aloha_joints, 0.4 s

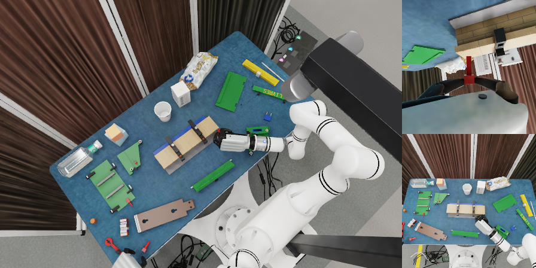R joints 52 -107 -25 -75 -75 95 -87, 392 -104 119, 86 -14 -49, 25 95 17, 14, tips -10 81 127, -8 119 133, -15 88 81, -33 87 76, -52 92 73. L joints 46 -90 -70 -107 -174 3 -65, 222 440 93, 13 -33 -94, 93 36 0, 26, tips -7 73 137, -5 123 144, 6 89 89, 23 90 84, 42 97 82. Camera 139 207 1201, 26 -21 -94, -64 -77 0
[0.807, -1.572, -1.228, -1.868, -3.037, 0.050, -1.126, 0.26, -0.007, 0.073, 0.137, -0.005, 0.123, 0.144, 0.006, 0.089, 0.089, 0.023, 0.090, 0.084, 0.042, 0.097, 0.082, 0.916, -1.864, -0.439, -1.303, -1.308, 1.666, -1.524, 0.13, -0.010, 0.081, 0.127, -0.008, 0.119, 0.133, -0.015, 0.088, 0.081, -0.033, 0.087, 0.076, -0.052, 0.092, 0.073]

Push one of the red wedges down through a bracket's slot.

[0.806, -1.571, -1.228, -1.869, -3.038, 0.048, -1.127, 0.32, -0.007, 0.074, 0.137, -0.005, 0.122, 0.144, 0.006, 0.089, 0.089, 0.023, 0.090, 0.084, 0.042, 0.097, 0.082, 1.042, -1.860, -0.450, -1.222, -1.327, 1.579, -1.530, 0.00, -0.010, 0.081, 0.127, -0.008, 0.120, 0.133, -0.015, 0.088, 0.081, -0.033, 0.087, 0.076, -0.052, 0.092, 0.073]
